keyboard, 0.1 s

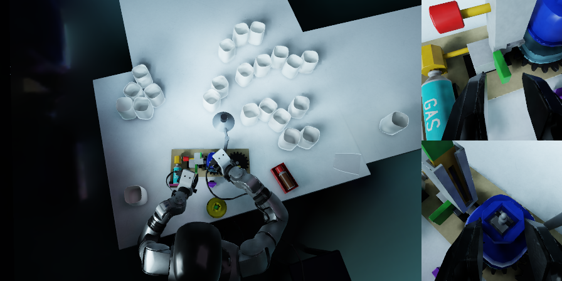R 17 1048 283, -50 65 58, 75 -1 66, 34. L -79 1077 228, 26 57 77, 95 0 -32, 31. Camera 1150, 0 94 33, 100 0 0

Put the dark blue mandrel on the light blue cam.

R> a1 x34 L> x1
